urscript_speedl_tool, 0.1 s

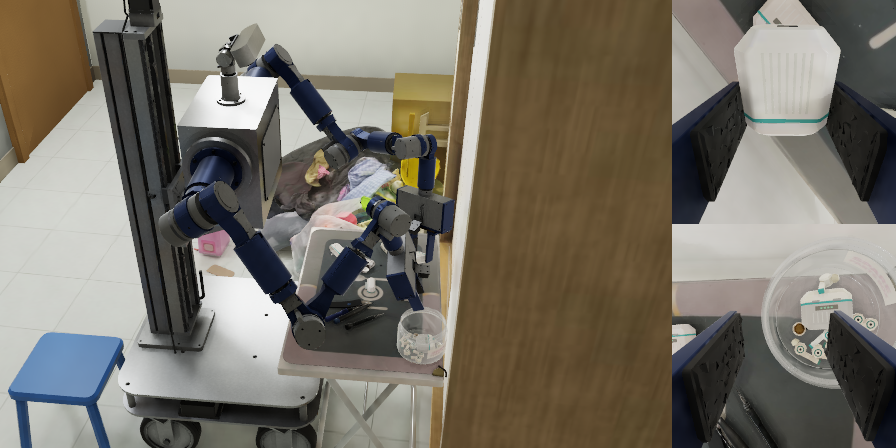R 195 1143 1356, 35 93 13, -8 17 -98, 43. L 227 1177 1577, -2 98 -20, -73 12 67, 44. Camera 1279, 0 56 83, 100 0 0

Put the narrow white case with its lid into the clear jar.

speedl(in_tool([-0.013, -0.108, -0.056, 0.55, -0.27, 0.14]), a=5) # right
rq_move(126) # right
speedl(in_tool([0.107, -0.007, -0.042, 0.12, 0.42, -0.65]), a=5) # left
rq_move(255) # left
